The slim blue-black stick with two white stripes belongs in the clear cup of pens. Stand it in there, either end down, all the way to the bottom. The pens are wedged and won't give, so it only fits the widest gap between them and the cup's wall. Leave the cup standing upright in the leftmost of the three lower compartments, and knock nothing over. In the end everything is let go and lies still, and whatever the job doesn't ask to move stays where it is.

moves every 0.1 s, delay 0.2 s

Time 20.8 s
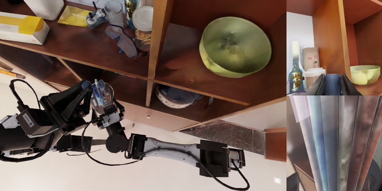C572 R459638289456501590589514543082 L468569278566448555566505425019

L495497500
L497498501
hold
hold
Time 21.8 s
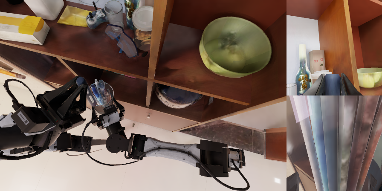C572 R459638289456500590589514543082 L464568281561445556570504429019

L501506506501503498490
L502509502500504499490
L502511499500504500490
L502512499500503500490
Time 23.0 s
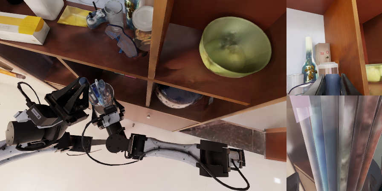C572 R459638289456500590589514543082 L461579284560443557571504429019

L498529497
L499530497
R501500502 L500528498
R501500502 L500521498
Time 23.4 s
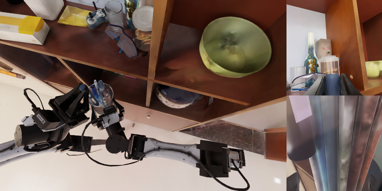C572 R459638288455500589589514544082 L459588283558441556571502429019

R501501502 L501518498499502501490
R501501502 L501515498
R501501502 L500513498
R501501502 L501511499500502501490
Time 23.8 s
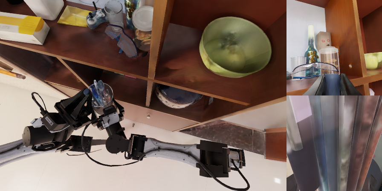C572 R459638288455501589589514544082 L458594283559442556571503429019

R501501502 L501507499
L501506498
L501507498
L501509498
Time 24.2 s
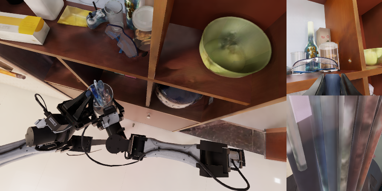C572 R459638288455500589589514544082 L458597283559442556571503429019

L502508498
L503505498
L503502498
L503502498
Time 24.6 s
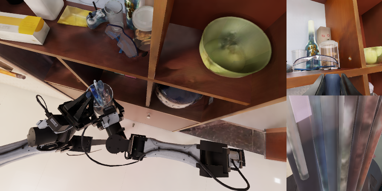C572 R459638288455500589589514544082 L458599283559442556571503429019

L503502498
L503502498
L503501498
L502501499
L502500499
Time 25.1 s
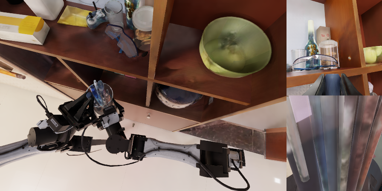C572 R459638288455500589589514544082 L458600283559442556570503429019

hold
hold
hold
hold
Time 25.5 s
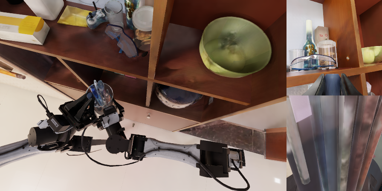C572 R459638288455500589589514544082 L458600282560442555569503428019

L500500500499500501514
L500500500499500501512
L499498500500500500508
L498497500
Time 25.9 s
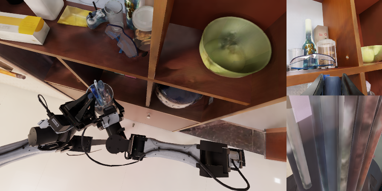C572 R459638288456500590589514544082 L459601283561443555569504428026

L498497500
L498497500
L496499498497499502500
L495502496494498506500
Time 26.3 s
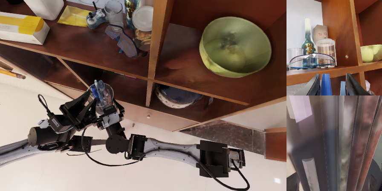C572 R459638288456500590589514544082 L458600282561443555569504427030

L489500494493497506500
L484496495494496505500
L482495497495496505500
L482496498495497505500
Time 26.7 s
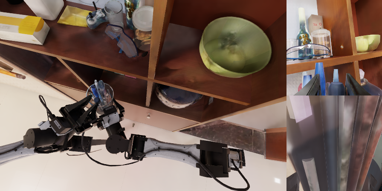C572 R459638288456500590589514544082 L459604280568453557566506425030

L482497497494500505508
L482496496494502504508
R502502499501495498490 L483495495493505502514
R504505498502491497490 L486494494492507501511
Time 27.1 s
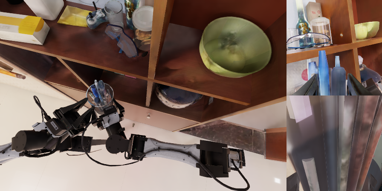C572 R459638288456500590589514544082 L455607279573466560566509425035

R506506498503488496490 L489497492491510502517
R509493500504487497490 L491499490490512503512
R510480501504487499490 L494502488489513504518
R510473500505486501490 L498503485489515504513
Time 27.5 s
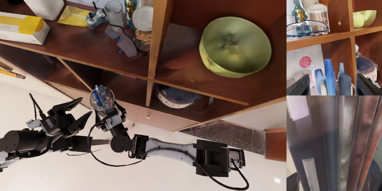C572 R460648287449503586586509551082 L451610278578480559561507421056

R509475498505486501490 L502505485490515506517
R509481497505485499490 L504507486492514507512
R508486497505485498490 L508509487493515509517
R508485497505485498490 L511513490494515511512
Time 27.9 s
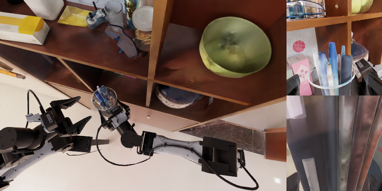C572 R463648287438502579579506562082 L449615278583495555555502417079

R508483497505486499490 L510512494494513509509
R507480497505487500490 L508508495496512507500
R506479497504489501490 L506504496499510505500
R505479497504490502490 L505502497500509505500
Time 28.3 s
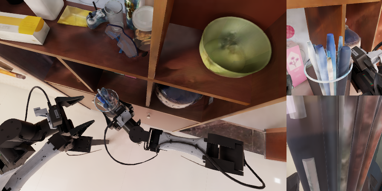C572 R465651287427505568569500573082 L450621278588511547548497412097

R506479498504492502490 L504502499500508504500
R506479499504493502490 L502501501501506504500
R507479499504493502490 L502501501501506504500
R507478499504494502490 L502500500501505504500
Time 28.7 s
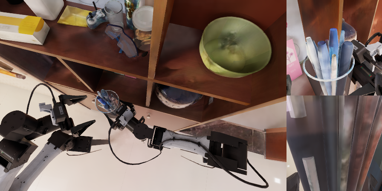C572 R466652286422505563563499578082 L451623279589516543544495410097

R506477500503496503490 L502498500502504503500
R505476500503497503490 L502496499503503501500
R505476501503499504490 L501495500504502501500
R505476501503499504490 L500496500503501501500
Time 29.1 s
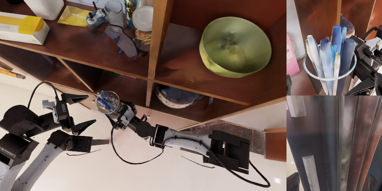C572 R466653285419506558558497581082 L451625279590519539540494409097

R506476502503500504490 L500495501503501501500
R505479502502500503490 L500495501503501501500
R503487501 L500497501
R501497500
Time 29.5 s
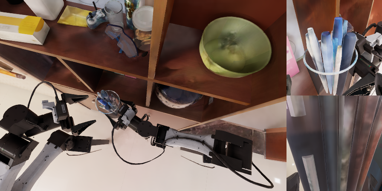C572 R467648286418502558558497582082 L452624279590519538540496408097

R499504500
R499505500
R499505500
R499505500
